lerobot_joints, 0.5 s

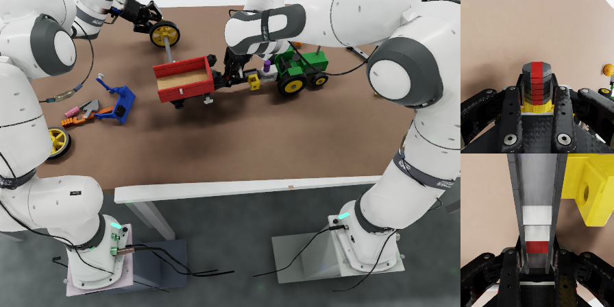R joints 36 13 -1 -119 28 139 95, 460 -14 69, -7 33 -94, -98 -20 1, 33. L joints -2 41 -12 -84 -48 125 16, 736 217 59, 9 -72 -69, 11 -68 72, 33. Camera -235 17 914, 44 -3 -90, -6 -100 0
{"right_j1.pos": 35.5, "right_j2.pos": 13.5, "right_j3.pos": -0.8, "right_j4.pos": -119.4, "right_j5.pos": 27.8, "right_j6.pos": 138.5, "right_j7.pos": 94.8, "right_grip.pos": 38, "left_j1.pos": -2.1, "left_j2.pos": 40.7, "left_j3.pos": -11.6, "left_j4.pos": -84.0, "left_j5.pos": -47.6, "left_j6.pos": 124.6, "left_j7.pos": 15.9, "left_grip.pos": 38}

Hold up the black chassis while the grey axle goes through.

{"right_j1.pos": 35.6, "right_j2.pos": 13.4, "right_j3.pos": -0.9, "right_j4.pos": -119.4, "right_j5.pos": 27.8, "right_j6.pos": 138.6, "right_j7.pos": 94.8, "right_grip.pos": 1, "left_j1.pos": -1.9, "left_j2.pos": 38.2, "left_j3.pos": -11.5, "left_j4.pos": -87.0, "left_j5.pos": -47.2, "left_j6.pos": 124.6, "left_j7.pos": 15.6, "left_grip.pos": 0}
